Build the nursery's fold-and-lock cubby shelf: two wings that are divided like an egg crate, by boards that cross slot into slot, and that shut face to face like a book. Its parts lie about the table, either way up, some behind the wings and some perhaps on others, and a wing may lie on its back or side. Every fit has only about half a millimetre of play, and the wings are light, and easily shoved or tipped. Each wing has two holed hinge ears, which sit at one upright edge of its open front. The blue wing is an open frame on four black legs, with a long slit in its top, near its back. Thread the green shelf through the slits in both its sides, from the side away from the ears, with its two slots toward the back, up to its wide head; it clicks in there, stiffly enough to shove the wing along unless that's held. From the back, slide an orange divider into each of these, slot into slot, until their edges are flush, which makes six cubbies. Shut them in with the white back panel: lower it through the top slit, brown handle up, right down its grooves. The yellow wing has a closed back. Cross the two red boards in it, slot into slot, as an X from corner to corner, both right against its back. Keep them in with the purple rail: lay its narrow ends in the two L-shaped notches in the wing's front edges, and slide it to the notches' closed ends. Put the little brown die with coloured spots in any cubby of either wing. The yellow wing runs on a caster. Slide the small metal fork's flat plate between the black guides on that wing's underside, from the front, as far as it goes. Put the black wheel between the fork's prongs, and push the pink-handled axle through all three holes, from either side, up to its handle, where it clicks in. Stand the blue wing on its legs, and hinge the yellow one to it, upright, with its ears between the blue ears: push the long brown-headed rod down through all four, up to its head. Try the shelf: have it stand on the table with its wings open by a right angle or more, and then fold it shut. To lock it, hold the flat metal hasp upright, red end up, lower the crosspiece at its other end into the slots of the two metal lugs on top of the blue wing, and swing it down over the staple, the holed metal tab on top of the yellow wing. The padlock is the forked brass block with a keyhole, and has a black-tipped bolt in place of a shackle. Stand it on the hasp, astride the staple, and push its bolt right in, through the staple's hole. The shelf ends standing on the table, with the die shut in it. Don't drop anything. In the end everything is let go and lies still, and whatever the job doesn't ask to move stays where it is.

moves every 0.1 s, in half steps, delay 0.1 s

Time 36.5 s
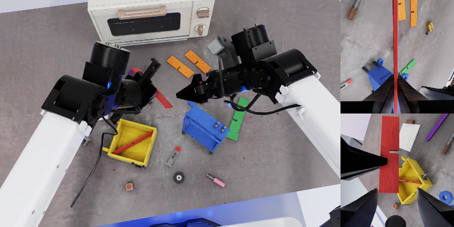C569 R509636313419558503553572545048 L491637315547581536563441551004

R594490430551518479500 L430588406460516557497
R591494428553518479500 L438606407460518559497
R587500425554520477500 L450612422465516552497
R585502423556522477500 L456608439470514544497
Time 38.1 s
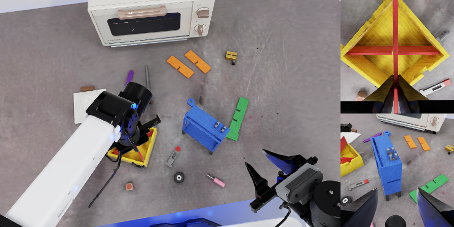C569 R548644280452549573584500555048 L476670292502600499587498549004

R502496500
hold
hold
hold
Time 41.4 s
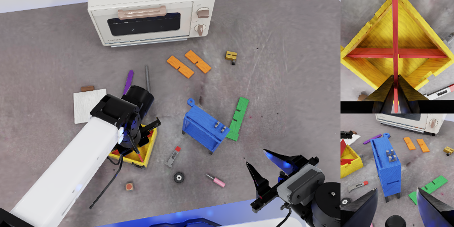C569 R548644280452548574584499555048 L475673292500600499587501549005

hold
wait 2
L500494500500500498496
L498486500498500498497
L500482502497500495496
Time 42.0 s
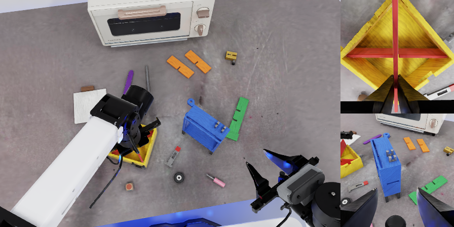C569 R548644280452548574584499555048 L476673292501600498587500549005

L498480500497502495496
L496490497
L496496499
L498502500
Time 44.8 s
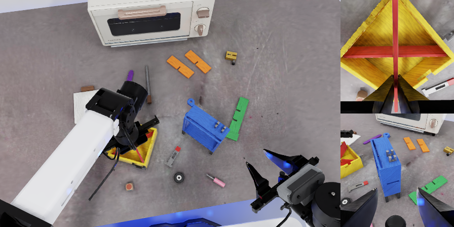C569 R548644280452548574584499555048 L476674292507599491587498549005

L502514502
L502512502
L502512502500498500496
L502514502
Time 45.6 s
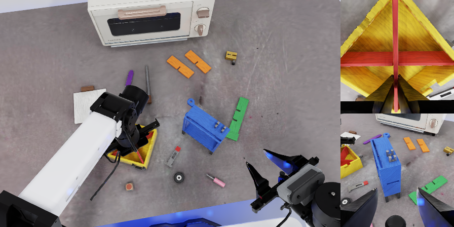C569 R548644280452548574584499555048 L476679291507599490587499549005

L501512504502498502496
L501512504
L501510504
L501510504
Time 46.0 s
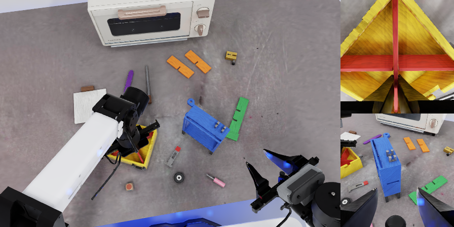C569 R548644280452548574584499555048 L476681291506599489587500549005

L501508504
L499506504
L500500500500500500496
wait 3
L500500502500500500517
L500500500500500500517
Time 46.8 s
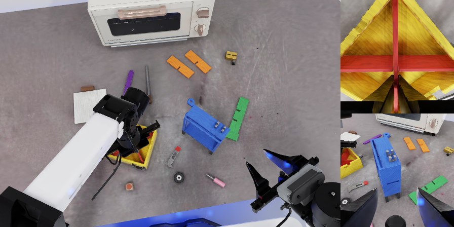C569 R548644280452548574584499555048 L476682291506599489587500549007

L500500502500500500512
hold
hold
hold
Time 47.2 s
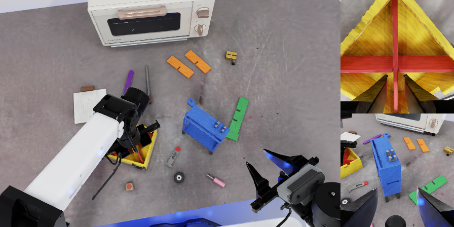C569 R548644280452548574584499555048 L476682291506599489587500549021

hold
L500480500
L500460498
L488440498506512499500
L476430499512524500500
L449444503520542501519
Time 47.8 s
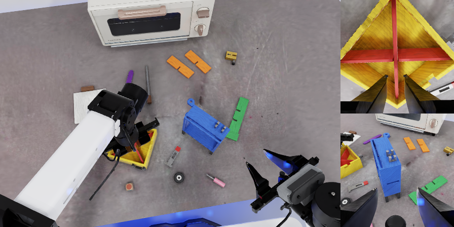C569 R548644280452548574584499555048 L475674291507599491589498545021

L425464506526558502519
L410486512528566502509
L409494518532568500500
L412504520532570500500
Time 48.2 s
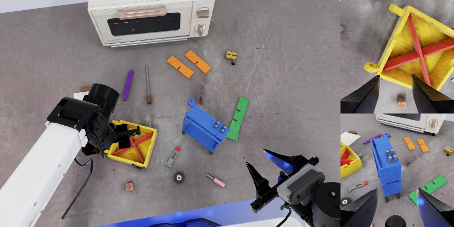C569 R548644280452548574584499555048 L460668291507600503599493512039

L414506520535570499500
L418514521535572499500
L422518524535572497500
L440528526531566496500
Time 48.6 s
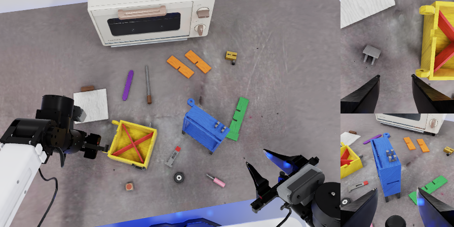C569 R548644280452548574584499555048 L442671293512598517595494470039

L454534524529558498500
L481534522523544497500
L497532520516530498500
L506516517510516497500
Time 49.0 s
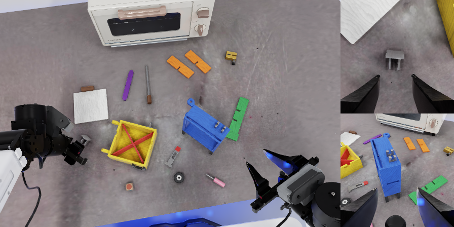C569 R548644280452548574584499555048 L433679295519595525582499442039

L507502511506506497500
L505494509505502497500
L505494507505502497500
L505494505
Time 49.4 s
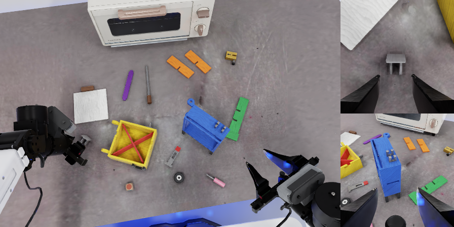C569 R548644280452548574584499555048 L433681297520594526579500439039

L505496505
L505496505
L504498503
hold
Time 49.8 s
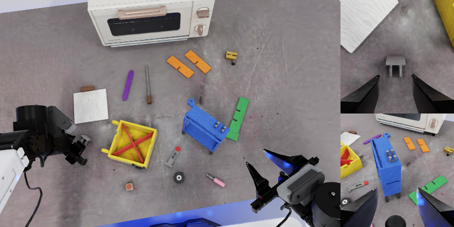C569 R548644280452548574584499555048 L433680297522594527579500438039

hold
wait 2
L502512502
L504522503
L503520505
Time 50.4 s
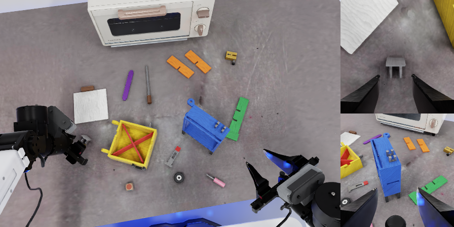C569 R548644280452548574584499555048 L434681297522594528579500438039

L501518504
L501518504
L502518502
L502512502
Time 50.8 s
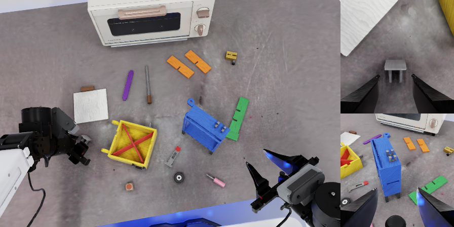C569 R548644280452548574584499555048 L434685298522594528578500438039

L501512504
L502516502
L502516502
L500510502
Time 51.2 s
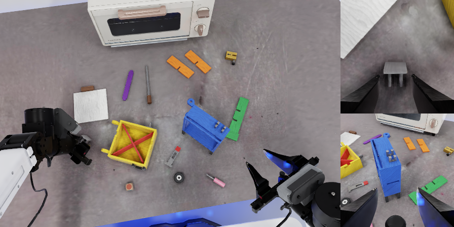C569 R548644280452548574584499555048 L435687298522593528578500438039

L500504502
L500504500500500500468
L500504500500500500468
L500502500498500500483
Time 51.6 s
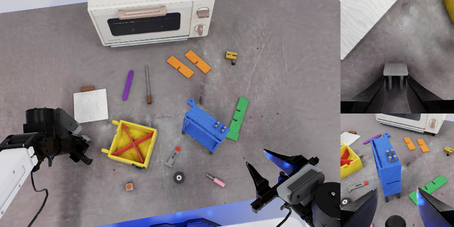C569 R548644280452548574584499555048 L435687299522593528578500438021

L500502500498498500491
L500502498498498500491
L500502498500500500491
hold
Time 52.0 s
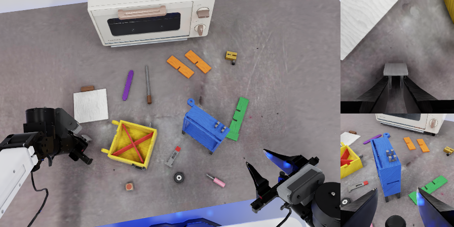C569 R548644280452548574584499555048 L435688299522593528578500438017

hold
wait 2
L500484498
L500464498
L514430490495494503490
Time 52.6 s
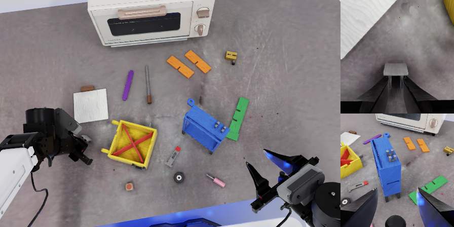C569 R548644280452548574584499555048 L435686298522594527578499438017

L527408481493488505490
L551412455487482506490
L568424433481476509490
L582446418478472511490
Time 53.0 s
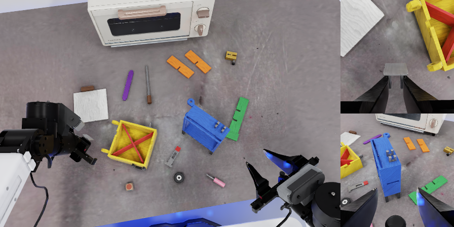C569 R548644280452548574584499555048 L443671293518595524582499443017

L584458415478468511490
L584484415478466511490
L584502417478466511490
L581526439480468513490
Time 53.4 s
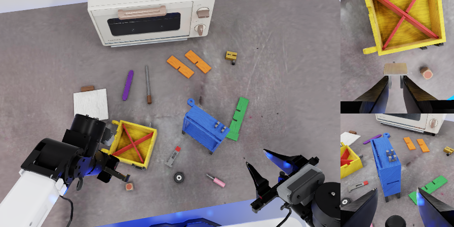C569 R548644280452548574584499555048 L461665276509599511590497456017

L576540460482468514490
L551538499491474509490
L529528526495482505490
L511516534502490502490
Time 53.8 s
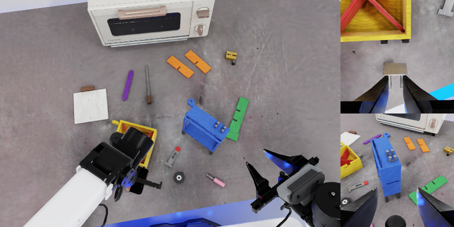C569 R548644280452548574584499555048 L475672270502600499596498470017

L506508527
L500500518
L498498512
L497496510
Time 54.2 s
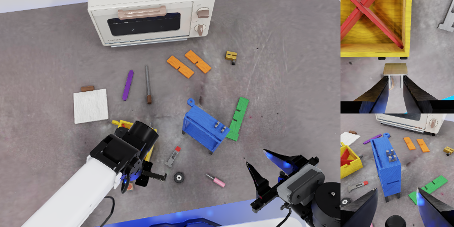C569 R548644280452548574584499555048 L477675273502600499596498473017

L497496508
L497496508
L495496507
L495496507
L497496504
hold
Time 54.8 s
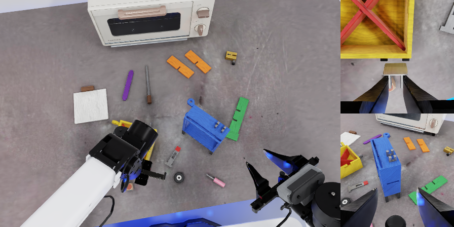C569 R548644280452548574584499555048 L476675274501600500596499473017

hold
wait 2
L501504504498502502490
L503508508
L501508506
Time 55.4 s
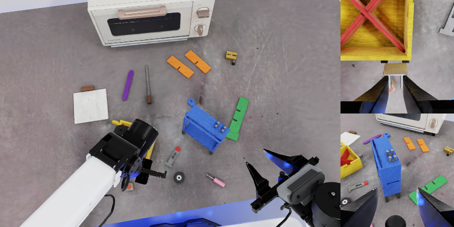C569 R548644280452548574584499555048 L477675275501600501596499473017

L500506502
L500508502498502500490
L500510502
L500510502
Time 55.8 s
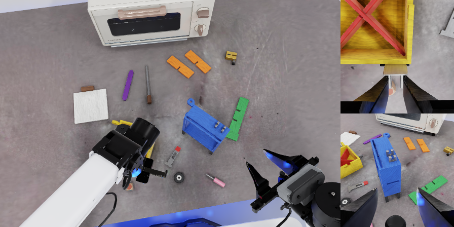C569 R548644280452548574584499555048 L477676275500600500596500473017

L500512500
L500516500
L500518500
L500520500
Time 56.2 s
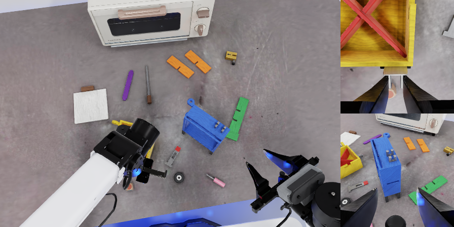C569 R548644280452548574584499555048 L477678275500600500596500473017

L500516500
L500516500
L500518500
L500518498
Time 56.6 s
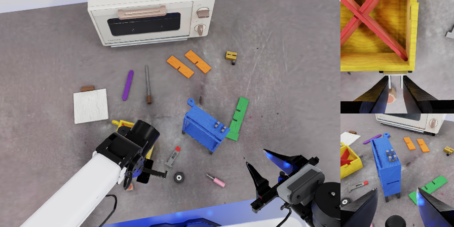C569 R548644280452548574584499555048 L477680275500600500596500473017

L500516498
L500516498
L502516498
L502514498
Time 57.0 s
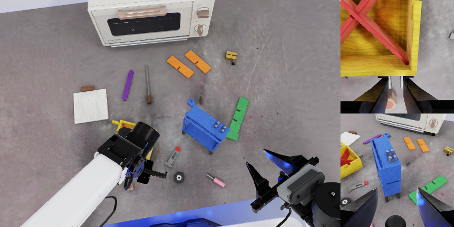C569 R548644280452548574584499555048 L477683275500600500596500473017

L500510498
L500506498
L500506498
L500506498
L500506498
L502506498
L500500500
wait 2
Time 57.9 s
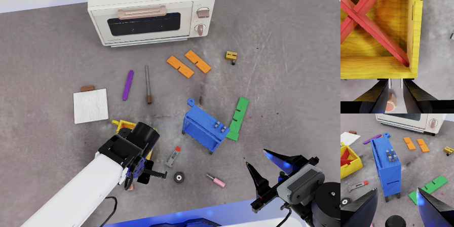C569 R548644280452548574584499555048 L477683275500600500596500473017

hold
L500500500500500500517
L500500500500500500517
L500500500500500500512
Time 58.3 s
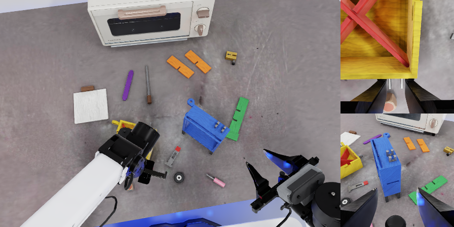C569 R548644280452548574584499555048 L477684275500600500596500473027

hold
hold
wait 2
L500482498
L500464500
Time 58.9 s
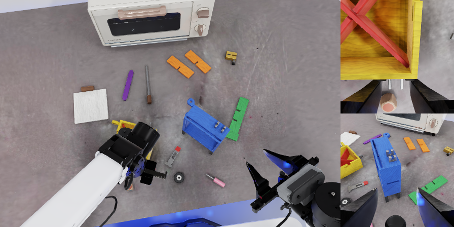C569 R548644280452548574584499555048 L477683276500600500596500473033

L504440503508502497500
L507430505515504494500
L527430522530512486500
L545438539545518478500
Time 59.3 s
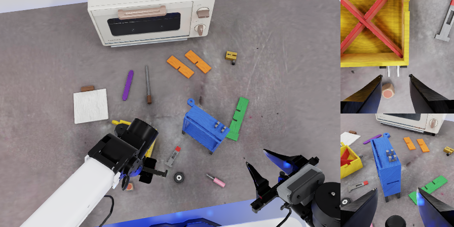C569 R548644280452548574584499555048 L478672277505600507596498471033

L559452553554520473495
L566460562558520474495
L570468564558520474500
L572470566560520472500
